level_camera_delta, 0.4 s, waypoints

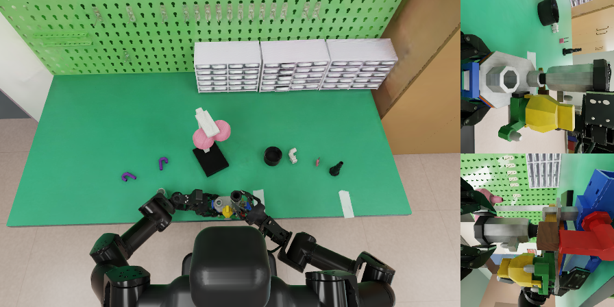R 25 1076 345, -72 -1 70, -70 1 -72, 45. L -41 1223 349, 91 41 1, 1 1 -100, 56. Camera 1248, 0 89 45, 100 0 0

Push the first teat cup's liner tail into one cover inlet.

R500510500500500500485 L500500500500500500487
